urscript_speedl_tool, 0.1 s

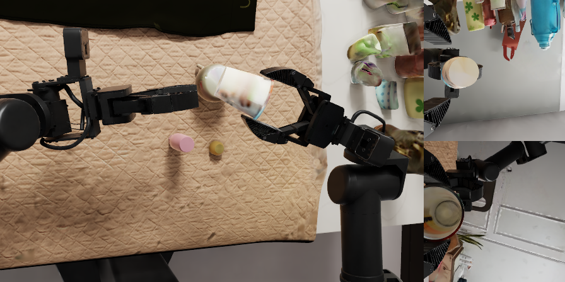R 306 575 7, -94 6 34, 31 -25 92, 73. L 213 611 9, 94 -34 11, -32 -94 -15, 76. Camera 870, 37 92 -10, 93 -37 0

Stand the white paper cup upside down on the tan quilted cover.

speedl(in_tool([0.000, 0.000, 0.000, 0.00, 0.00, 0.00]), a=5) # right
rq_move(82) # right
speedl(in_tool([0.002, -0.012, 0.145, 0.00, 0.00, 0.00]), a=5) # left
rq_move(72) # left
